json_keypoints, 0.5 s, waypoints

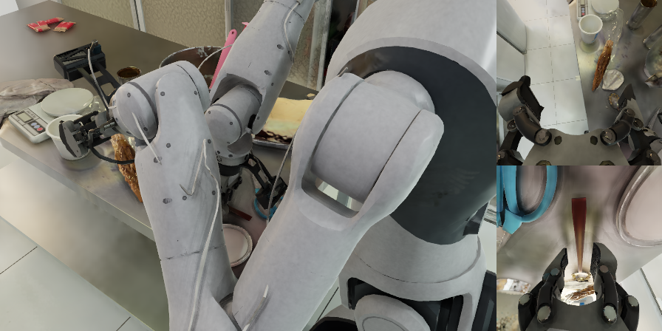R 318 95 12, 14 1 -99, -8 100 0, 36. L 458 246 247, 82 -12 -56, -14 -99 0, 121. Camera -102 600 677, 43 -62 -65, -82 -57 0
{"right": {"points": [301.9, 93.4, 131.1, 320.6, 66.8, 12.2, 316.4, 122.5, 12.2]}, "left": {"points": [359.9, 260.7, 314.3, 448.2, 176.9, 247.0, 468.4, 316.1, 247.3]}}

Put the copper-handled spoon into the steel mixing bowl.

{"right": {"points": [301.3, 93.4, 131.8, 318.4, 84.7, 13.0, 316.9, 104.7, 13.0]}}
